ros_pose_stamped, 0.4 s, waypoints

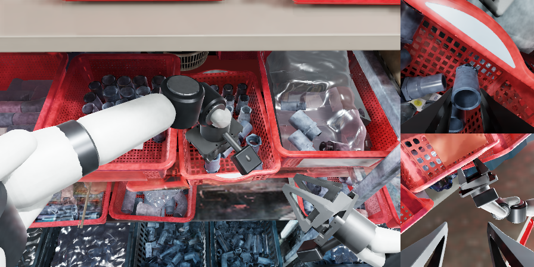R 354 -84 138, 73 69 -1, -61 65 46, 49. L 466 54 62, -1 0 -100, -62 78 0, 33. Camera 139 92 600, 58 -2 -81, -2 -100 1
right_pose: {position: {x: 0.3537, y: -0.0844, z: 0.1385}, orientation: {x: -0.100, y: 0.702, z: 0.408, w: 0.575}}
right_gripper: {position: 0.0487}
left_pose: {position: {x: 0.4655, y: 0.0539, z: 0.0624}, orientation: {x: 0.329, y: -0.944, z: -0.001, w: 0.004}}
left_gripper: {position: 0.0326}

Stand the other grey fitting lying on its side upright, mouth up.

right_pose: {position: {x: 0.3537, y: -0.0844, z: 0.1384}, orientation: {x: -0.105, y: 0.701, z: 0.406, w: 0.577}}
right_gripper: {position: 0.0499}
left_pose: {position: {x: 0.4674, y: 0.0528, z: 0.0610}, orientation: {x: 0.331, y: -0.944, z: 0.003, w: 0.003}}
left_gripper: {position: 0.0000}
